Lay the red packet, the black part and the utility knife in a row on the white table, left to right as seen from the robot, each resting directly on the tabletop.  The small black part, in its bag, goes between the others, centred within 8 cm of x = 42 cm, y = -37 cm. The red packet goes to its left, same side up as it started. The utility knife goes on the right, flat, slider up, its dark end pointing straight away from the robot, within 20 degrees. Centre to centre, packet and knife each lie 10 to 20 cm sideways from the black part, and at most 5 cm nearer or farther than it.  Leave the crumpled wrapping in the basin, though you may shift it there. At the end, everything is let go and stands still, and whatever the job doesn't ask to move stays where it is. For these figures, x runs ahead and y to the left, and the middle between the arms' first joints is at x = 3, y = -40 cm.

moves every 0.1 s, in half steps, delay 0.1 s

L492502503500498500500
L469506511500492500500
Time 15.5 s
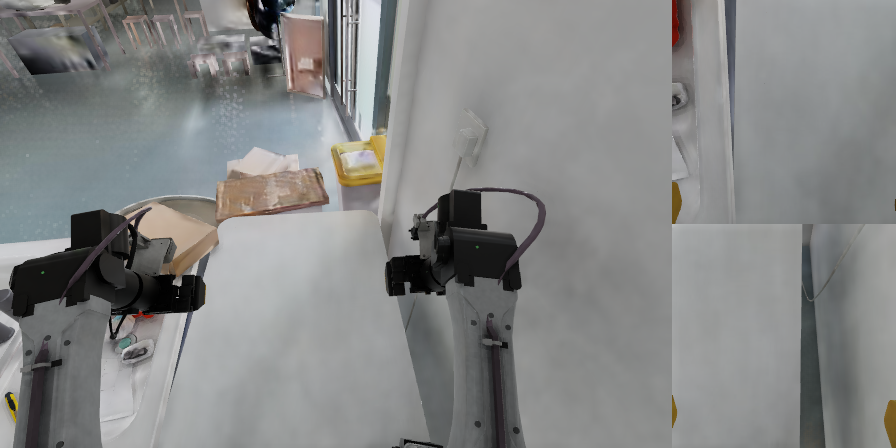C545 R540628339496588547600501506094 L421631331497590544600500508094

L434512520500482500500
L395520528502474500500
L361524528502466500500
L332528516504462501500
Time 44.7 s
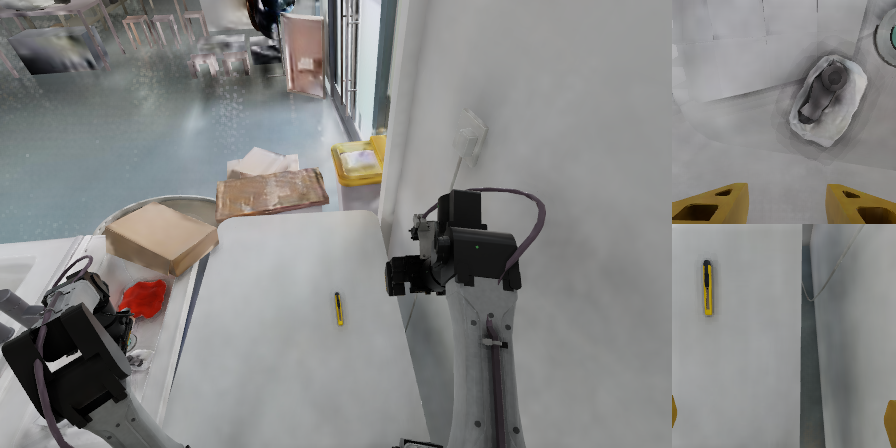C545 R540628339496588547600501506094 L365694331486598490472505596033

L493472509507500505506
L492472511507500507500
L492472511507500507506
L493476509507500505500
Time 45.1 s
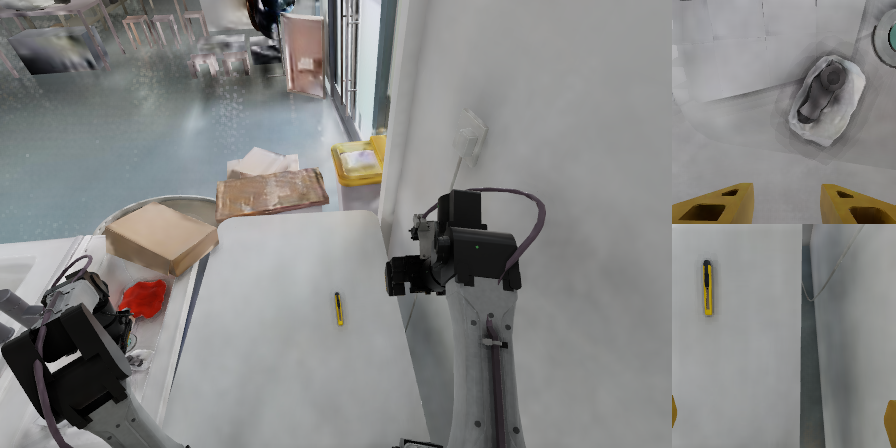C545 R540628339496588547600501506094 L365693331485598491472504596027

L495484507505500503506
L497494505
L498498502502500500506
hold
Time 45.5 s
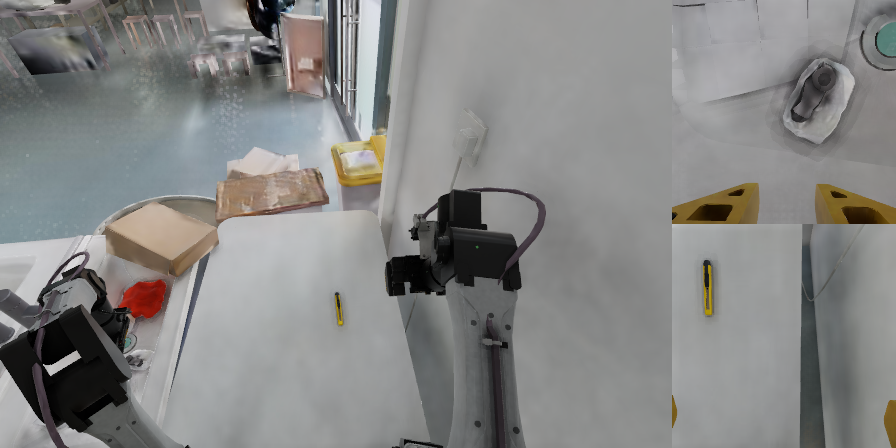C545 R540628339496588547600501506094 L365691332483598493472502596023

L498500502500500500506
hold
L500502502500500500506
hold
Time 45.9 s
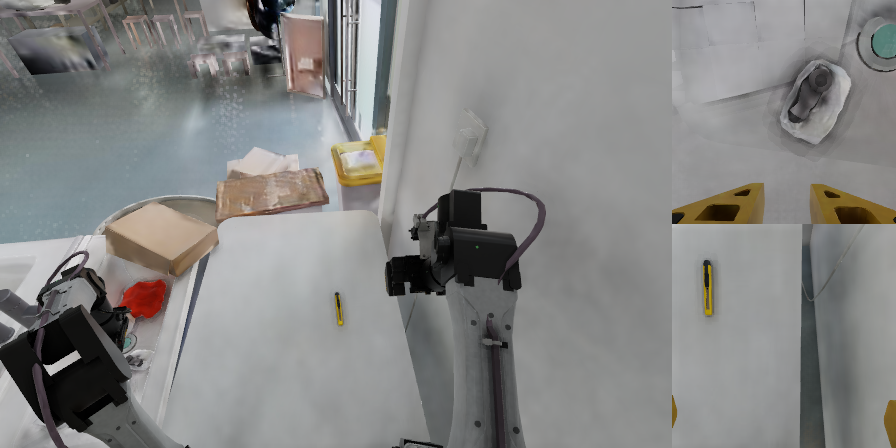C545 R540628339496588547600501506094 L364690332483598493472502596018

L502504498500500498506
L502504498
L502504500500500498506
hold
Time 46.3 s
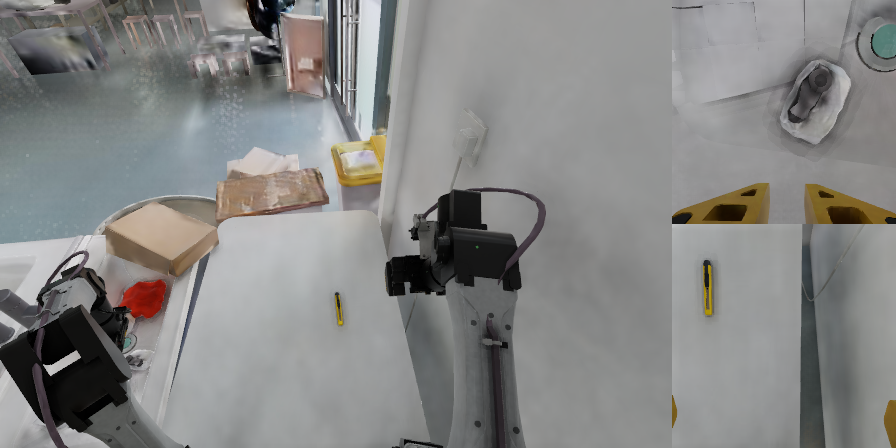C545 R540628339496588547600501506094 L364690332483598493472502596013

L502504500500500500506
hold
L502504498500500498506
hold
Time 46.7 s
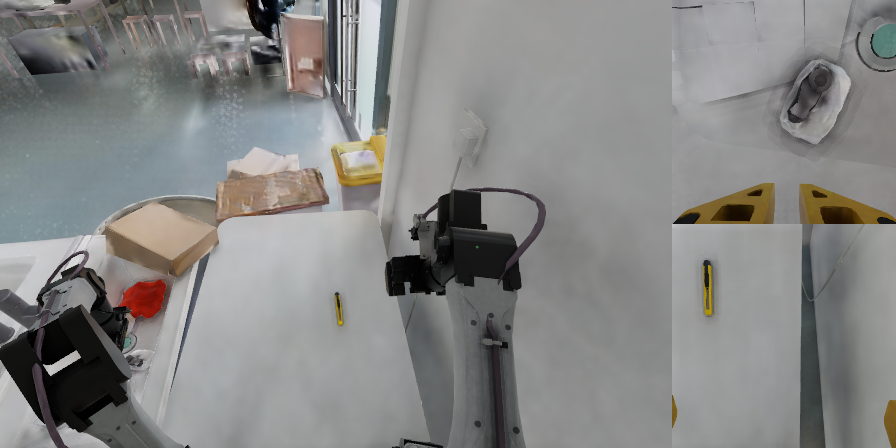C545 R540628339496588547600501506094 L364690332483598493472502596009

L502504498500500500506
L500502498
L500504498498500500506
hold
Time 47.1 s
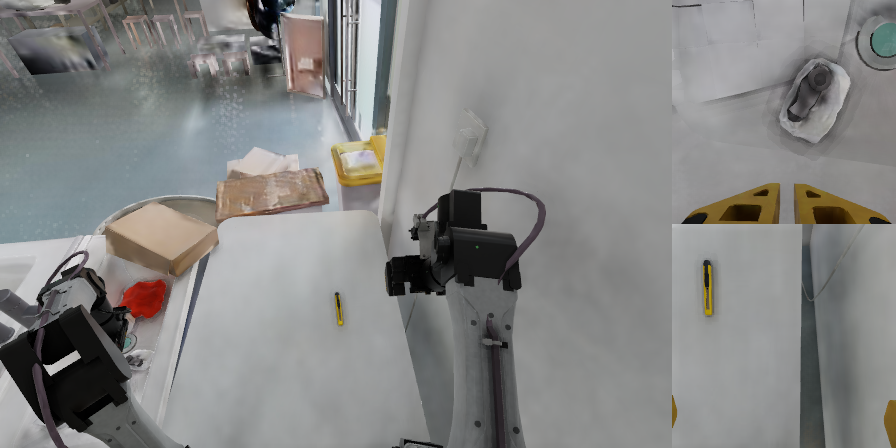C545 R540628339496588547600501506094 L365690332483598494472501596004

L500502498498500500506
hold
L500502498498500500506
hold
